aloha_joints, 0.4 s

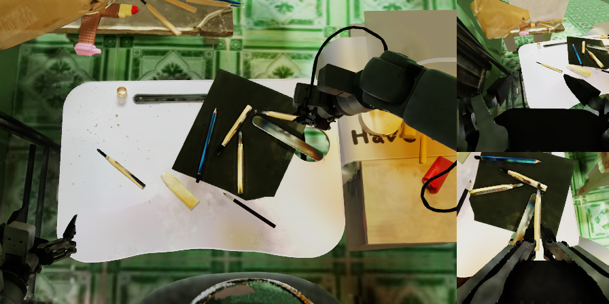R joints 35 44 -96 88 57 -19 -33, 496 -143 56, 9 43 -90, 98 -20 0, 12. L joints 122 -65 -71 -134 -34 26 24, 299 341 159, 78 -21 -59, -26 -97 0, 92. Camera 119 16 1220, 25 -1 -97, -4 -100 0
[2.133, -1.127, -1.238, -2.347, -0.599, 0.445, 0.418, 1.00, 0.610, 0.760, -1.682, 1.536, 0.993, -0.339, -0.575, 0.13]

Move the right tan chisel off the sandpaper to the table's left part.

[2.133, -1.127, -1.238, -2.347, -0.599, 0.445, 0.418, 1.00, 0.597, 0.792, -1.657, 1.605, 1.033, -0.404, -0.496, 0.00]
